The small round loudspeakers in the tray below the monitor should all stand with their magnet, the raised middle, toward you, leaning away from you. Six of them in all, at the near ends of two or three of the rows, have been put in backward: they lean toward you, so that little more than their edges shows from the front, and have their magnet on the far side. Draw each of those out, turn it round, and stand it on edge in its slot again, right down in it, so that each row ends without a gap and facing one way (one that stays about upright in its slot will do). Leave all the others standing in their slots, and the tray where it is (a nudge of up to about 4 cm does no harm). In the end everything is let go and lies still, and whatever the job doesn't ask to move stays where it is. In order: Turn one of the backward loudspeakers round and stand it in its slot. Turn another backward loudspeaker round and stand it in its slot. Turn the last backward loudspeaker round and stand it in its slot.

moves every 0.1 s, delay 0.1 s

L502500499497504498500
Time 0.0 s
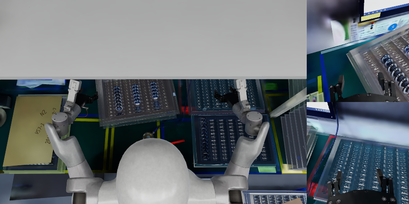C570 R586764362478557579596500528071e580758241 L423765361519559578597501476071e435759243

L504500498495508495500
L504499499493511493500
L505500498491513492500
L505499498491513492500e454479512
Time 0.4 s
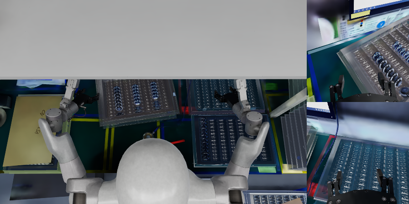C570 R586764362478557579596500528071e580758241 L426766360535563570592489463071e426756246

L506500497491513492500e455476512
L505503496489513494495
L509501497489513493495
L513500497488512492495
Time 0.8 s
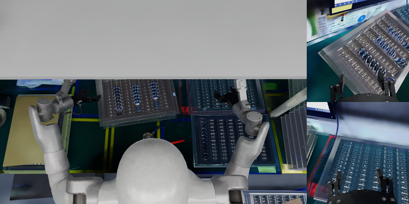C570 R586764362478557579596500528071e580758241 L430766358558565548579469447067e408746253

L516500496487511492500e470469519
L522503493486506495500
L528505492485502499500
L526502494490502499500
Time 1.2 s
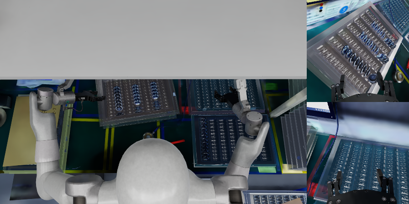C570 R586764362478557579596500528071e580758241 L440767355568567528570450449065e400737259

L524502496493496503500e465459498
L517502497496495503500e463458494
L521508491491490508500e463453495
L520510489491490508500e471459498
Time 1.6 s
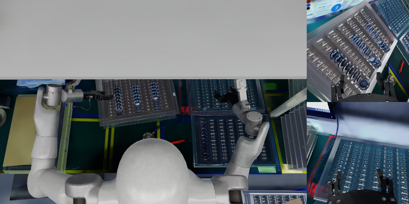C570 R586764362478557579596500528071e580758241 L447765356568568528571449451065e396732261

L526512486490486511495e483475499
L530514485489482514495e494490503
L534514483489480517495e499494508
L537515480489479519500
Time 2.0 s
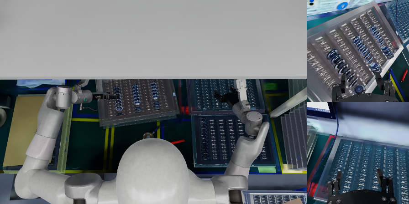C570 R586764362478557579596500528071e580758241 L453767357558574533580453464060e391726261

L538516477488477521500e508497525
L542517473487476523500e514499535
L540519470487476525500e522501544
L539519467486477525500e529500553
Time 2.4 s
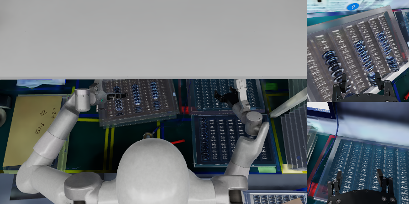C570 R586764362478557579596500528071e580758241 L464770358535584541593467488059e394725269

L528514470489485519500e521494543
L524509477492490515495e515475545
L520504492497494510495
L514502500499495509500
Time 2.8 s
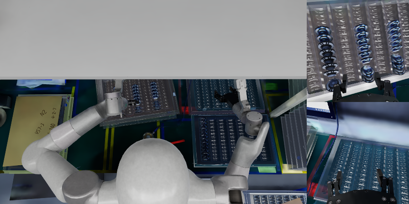C570 R586764362478557579596500528071e580758241 L473775349512593534598485508056e400721283

L510501500499497507500e512467530
L507500501500498505500
L507501501500498504500
L507502499499498503500
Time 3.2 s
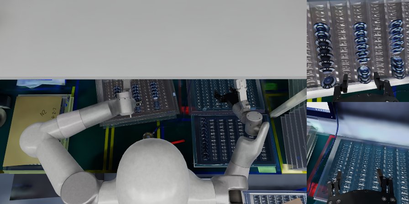C570 R586764362478557579596500528071e580758241 L477776349501595532599494514054e404709295

L506502500499499503500
L505502500499499503500
L505501499499499502500
L505501499499499502500
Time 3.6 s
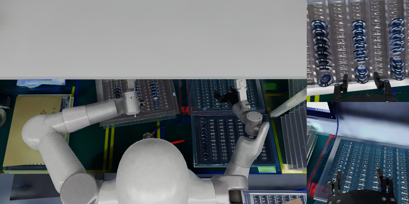C570 R586764362478557579596500528071e580758241 L480777349497595531599498517054e408704300

L504501499
L502500500
hold
hold
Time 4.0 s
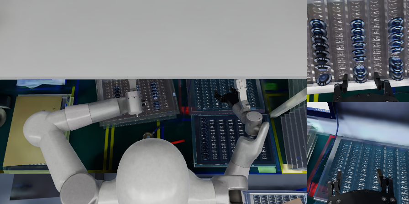C570 R586764362478557579596500528071e580758241 L481777348496595530598499517054e410703302

hold
L501504499
L501508498499500500500
L501513498497500500500
L501517498496500500500
L501519498495501500500
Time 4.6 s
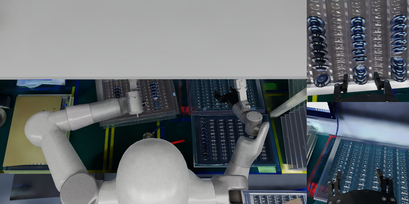C570 R586764362478557579596500528071e580758241 L481782348495596527598500518054e411704302

L501519498495501500500
L501517499
L501515499
L500511499
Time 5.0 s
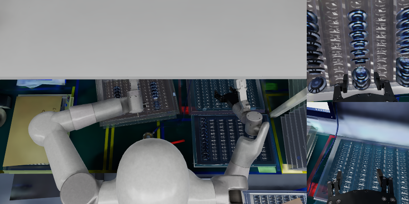C570 R586764362478557579596500528071e580758241 L481788348496597523599500517054e413706302

L500507499
L500503500499500500471
L500501500499500499471
L498502500500500500481
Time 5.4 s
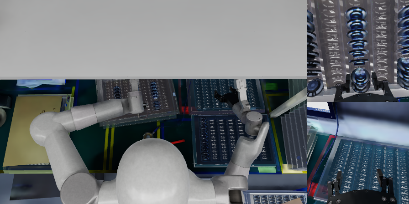C570 R586764362478557579596500528071e580758241 L482790348496597522599500517041e413707302

L498502500500500500487
L498501500500500500487
L498501500500500500487
L498496500
L498490500501500501490
L500483501502500501490
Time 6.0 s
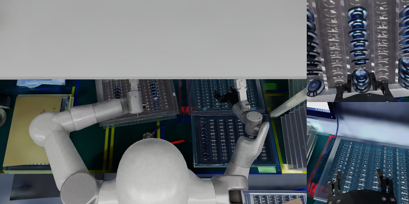C570 R586764362478557579596500528071e580758241 L481789347496597522599500517039e413707302

L502479502503500500490
L501480504503500499490
L501482504503500499490
L500489502501516504490
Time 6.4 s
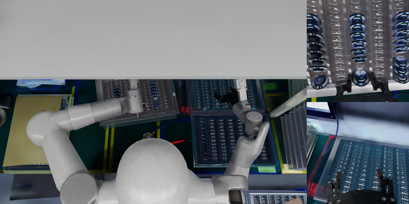C570 R586764362478557579596500528071e580758241 L481781348495596526599500517039e412704302

L501495501500533509490
L500498502499544512490
L500498501498550514490
L500498501499551515490
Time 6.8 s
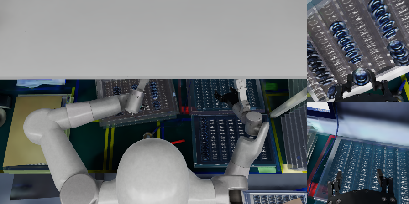C570 R586764362478557579596500528071e580758241 L481781348496596527588516455039e412699304

L501498501499551515490
L501499500498551515490e510470508
L502500498497551514490e521437513
L497498500498561519490e536410513
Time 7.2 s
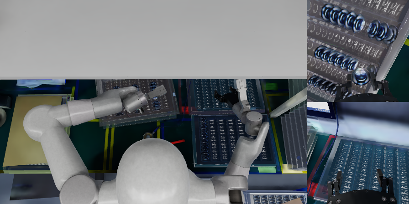C570 R586764362478557579596500528071e580758241 L482781349497596528547526416039e414694305

L492497498497572524490e545405509
L484497497497582530490e548411503
L475498495497587535490e545425499
L468499494497588538490e538442496
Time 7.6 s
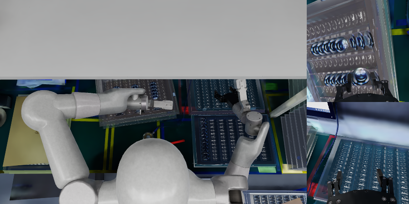C570 R586764362478557579596500528071e580758241 L489780350506595530475531408039e425673309

L466498496498585537490e529459495
L470498499499575533490e519474496
L479498501500563526490e511487498
L492498501500530512490
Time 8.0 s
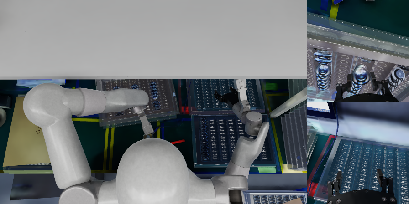C570 R586764362478557579596500528071e580758241 L482780349497596527405506468039e432662308

L499499500500505502490
hold
hold
L500502502495501499490
L500505504489501499490
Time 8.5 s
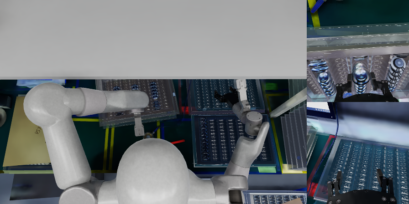C570 R586764362478557579596500528071e580758241 L481781349496597524401500484039e432663308

L499508508488500498490e488527506
L500511508489500498490e486534508
L500515505488498498490
L501515503487499498490
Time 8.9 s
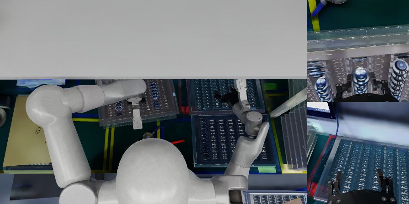C570 R586764362478557579596500528071e580758241 L480784351498600508401500485039e430670310

L501512502493500499490e498524504
L501510501e493520502
L502507498
L501504498
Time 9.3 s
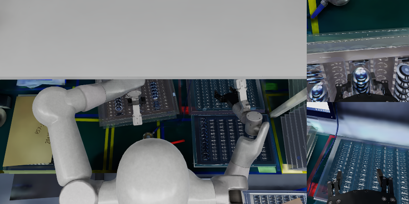C570 R586764362478557579596500528071e580758241 L480789352500600500401500484039e429678312

L501502498500500500515
L501501498499500499515
L500501499499500499511
hold
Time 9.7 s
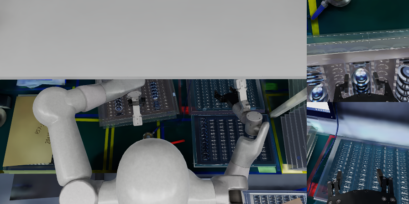C570 R586764362478557579596500528071e580758241 L480789351500600500401500484052e429679312

hold
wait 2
L501498496
L501496493
L501496491
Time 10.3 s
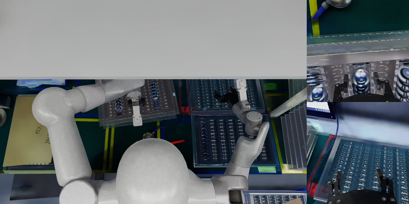C570 R586764362478557579596500528071e580758241 L481789350501600499401501484052e428679312

L501498490e491504498
L501499491501500501500e491506498
L502500492
L501500494
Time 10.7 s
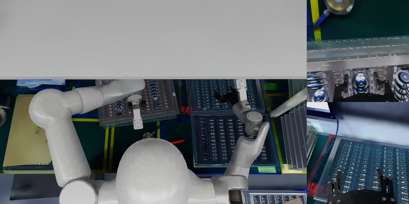C570 R586764362478557579596500528071e580758241 L481788347500600500401500484052e426679311

L500500496
L500500496
L500500495
L499500495
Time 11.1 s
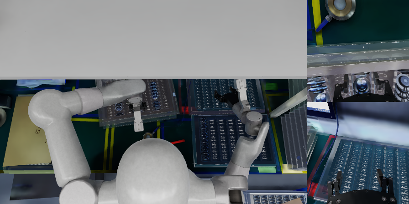C570 R586764362478557579596500528071e580758241 L482789344500600500401500484052e425679311

L499500497
hold
hold
hold
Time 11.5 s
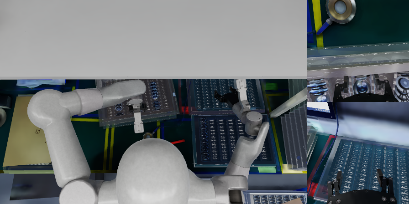C570 R586764362478557579596500528071e580758241 L482789343500600500401500484052e425680311

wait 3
L500504501
L500508501
L501506500500500500473
L501502499500500500473
L502501499500500499482
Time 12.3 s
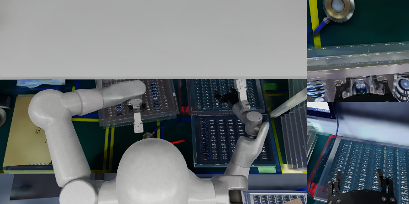C570 R586764362478557579596500528071e580758241 L481790344500600501401500484041e425680311

L501501499499500500486
L501501499499500500486
L501501499500500500486
L501495499503500500490
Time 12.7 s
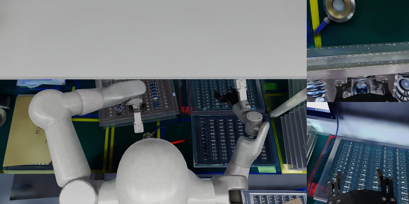C570 R586764362478557579596500528071e580758241 L482790344500600500401500484039e425680311

L500489500506500501490
L500482501510500501490
L500479502513500501490
L500480502514500502490
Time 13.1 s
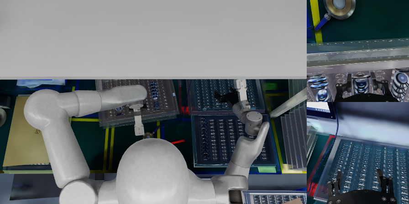C570 R586764362478557579596500528071e580758241 L482784344498599515401500483039e423676309

L499482502515500502490e493493495
L500490500509484497490e489506497
L501497498502468491490
L501501498501457487490
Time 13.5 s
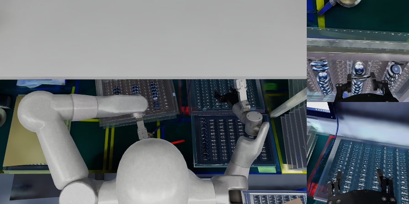C570 R586764362478557579596500528071e580758241 L481780345495596528409507460039e419677307

L501501499502450485490
L501501498501449484490
L502501498501449484490
L502501498501448484490
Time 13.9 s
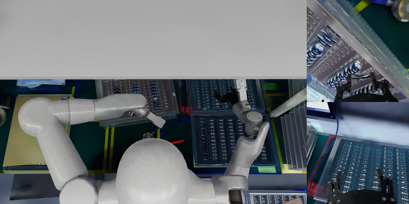C570 R586764362478557579596500528071e580758241 L481779345494596529467525409039e415686306

L502502497501448484490e506486503
L498499502502442485490
L492498503503429484490e501496501
L486498502502415482490
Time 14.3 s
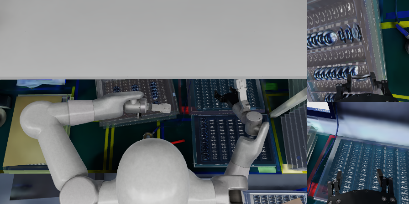C570 R586764362478557579596500528071e580758241 L486780344502596527504527404039e414690306

L479498500500401481490
L469500497496389480490e496501497
L459502493491379479490e495503497
L450504492488375481490e491522492
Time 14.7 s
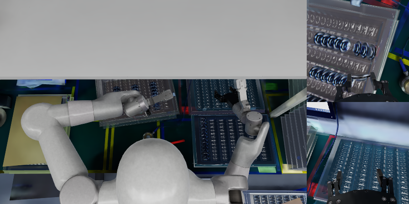C570 R586764362478557579596500528071e580758241 L494779347514593533552521417039e413694305

L446507489485375481490
L449510481484403487490e492534489
L459511478486435494490e494525492
L478508482490469498490e497514495
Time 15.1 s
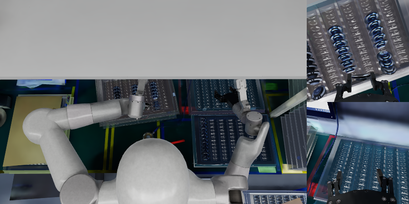C570 R586764362478557579596500528071e580758241 L482779345496595530599501512039e411700303

L497502495497494499490
hold
hold
hold
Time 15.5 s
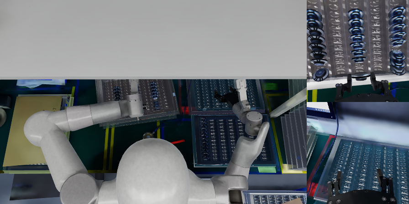C570 R586764362478557579596500528071e580758241 L482780344496596527599500516039e411703302

L499503502
L499506503498499500490
L499510504497499500490
L501512504
L501514502498500499490
